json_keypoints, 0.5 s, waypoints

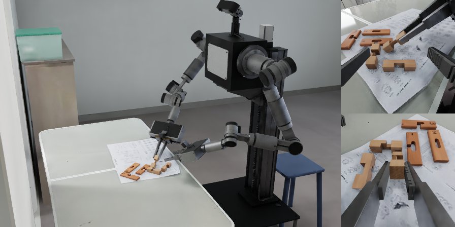R 443 111 50, 56 53 -64, 69 -73 0, 18. L 398 184 76, 60 -68 -42, -76 -65 -1, 76. Camera 950 1674 864, -32 -88 -34, -94 35 0
{"right": {"points": [375.9, 47.9, 127.2, 429.5, 125.2, 50.3, 455.8, 97.5, 50.3]}, "left": {"points": [326.4, 265.7, 126.4, 361.6, 152.2, 75.4, 434.3, 215.2, 76.1]}}

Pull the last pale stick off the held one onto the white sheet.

{"right": {"points": [371.2, 44.0, 118.1, 425.6, 118.4, 39.5, 448.5, 94.3, 39.5]}, "left": {"points": [326.8, 265.8, 126.5, 362.1, 152.5, 75.7, 434.2, 214.8, 76.2]}}
